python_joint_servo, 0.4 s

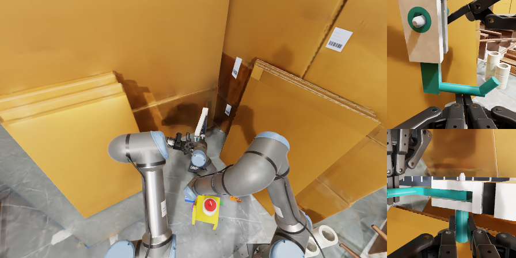R joints -39 -125 -114 11 42 -50, 660 -26 723, 86 -13 -49, 48 -9 87, 15. L joints -82 -138 -90 -83 20 132, 644 16 631, -8 -96 -25, -100 9 0, 3. Camera -73 52 1576, 70 -1 -72, 0 -100 2
right.servo_j([-0.682, -2.185, -1.994, 0.199, 0.731, -0.870])
right.gripper.move(0.015)
left.servo_j([-1.427, -2.414, -1.571, -1.441, 0.341, 2.302])
left.gripper.move(0.003)

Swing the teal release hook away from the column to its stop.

right.servo_j([-0.677, -2.191, -1.978, 0.184, 0.728, -0.865])
right.gripper.move(0.000)
left.gripper.move(0.004)
